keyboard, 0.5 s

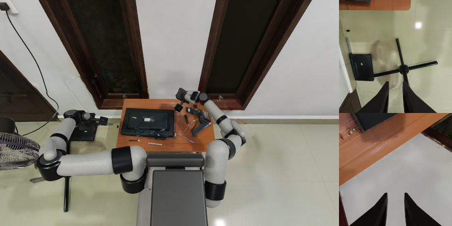R 68 1010 787, -37 77 52, -81 -54 22, 21. L -441 968 516, -1 100 1, 0 1 -100, 17. Camera 1191, 0 84 54, 100 -1 0

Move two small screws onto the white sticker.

R> d15 f104 w16 k22 e36 l1
